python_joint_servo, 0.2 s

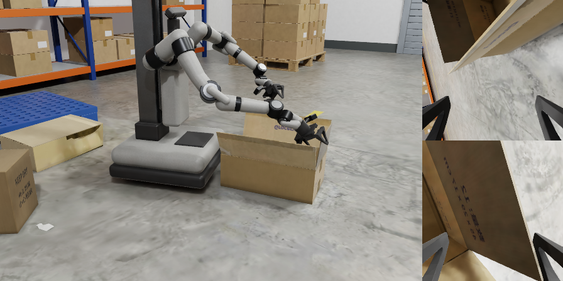R joints -31 8 -21 -61 -32 21 -33, 729 -127 274, 66 21 -72, 72 -44 53, 90. L joints -45 70 -62 -81 -34 -39 5, 503 296 345, 53 -60 -59, -47 37 -80, 89. Torso joints 66. Base. Camera 713 -1783 877, -25 90 -34, 96 27 0
right.servo_j([-0.547, 0.133, -0.369, -1.058, -0.562, 0.373, -0.570])
right.gripper.move(0.090)
left.servo_j([-0.778, 1.230, -1.082, -1.414, -0.589, -0.683, 0.095])
left.gripper.move(0.089)
torso.move(0.066)
base.move(0.000, 0.000, 0.000)

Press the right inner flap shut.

right.servo_j([-0.529, 0.156, -0.411, -1.135, -0.534, 0.401, -0.564])
left.gripper.move(0.090)
